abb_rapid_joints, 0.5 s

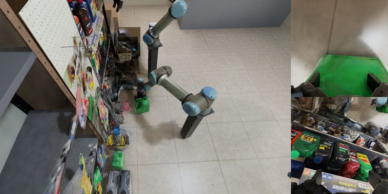R joints 45 -127 110 -95 -69 -42, 376 -530 438, 49 1 -87, -2 100 0, 88. L joints 13 8 54 -134 -75 -161, 340 -85 -494, 18 35 -92, -98 15 -14, 87. Camera 688 907 1128, -22 -53 -82, -92 39 0
T_ROB_R: MoveAbsJ [44.8,-127.2,110.3,-95.2,-69.4,-41.5], vmax, fine, tool0;
T_ROB_R: g_MoveTo 87.6;
T_ROB_L: MoveAbsJ [13.0,7.8,53.7,-133.8,-75.2,-161.5], vmax, fine, tool0;
T_ROB_L: g_MoveTo 87.3;

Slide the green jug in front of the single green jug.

T_ROB_L: MoveAbsJ [14.1,7.1,55.5,-134.4,-76.1,-161.0], vmax, fine, tool0;
T_ROB_L: g_MoveTo 87.6;
